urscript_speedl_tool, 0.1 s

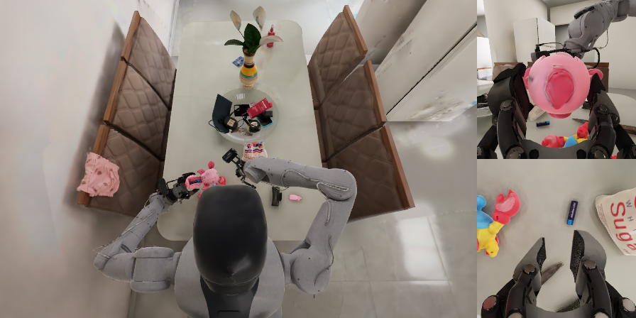R -9 1110 402, -33 88 33, 68 -3 74, 30. L -215 1011 304, 80 -51 31, 36 0 -93, 68. Camera 1237, -1 93 38, 100 1 0

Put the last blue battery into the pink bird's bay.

speedl(in_tool([-0.079, 0.034, 0.102, -0.07, 0.03, 0.30]), a=5) # right
rq_move(192) # right
speedl(in_tool([0.000, 0.000, 0.000, 0.00, 0.00, 0.00]), a=5) # left
rq_move(198) # left
